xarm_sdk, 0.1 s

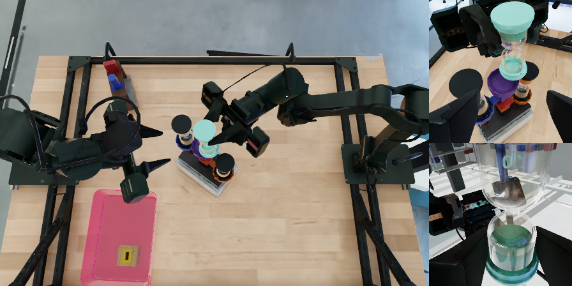R -20 10 355, -59 76 25, -77 -63 10, 35. L -49 101 358, 26 -79 -56, -95 -31 0, 55. Camera -226 -8 932, 31 0 -95, 0 -100 -1
right.set_servo_cartesian([-19.9, 9.6, 354.9, 21.5, 74.2, 150.2])
right.set_gripper_position(369)
left.set_servo_cartesian([-48.9, 101.4, 358.2, -179.9, -56.0, -71.9])
left.set_gripper_position(582)

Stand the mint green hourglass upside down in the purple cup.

right.set_servo_cartesian([-9.9, 19.5, 351.1, 10.8, 75.3, 137.7])
right.set_gripper_position(0)
left.set_servo_cartesian([-48.7, 101.4, 358.3, -179.9, -56.1, -71.9])
left.set_gripper_position(588)
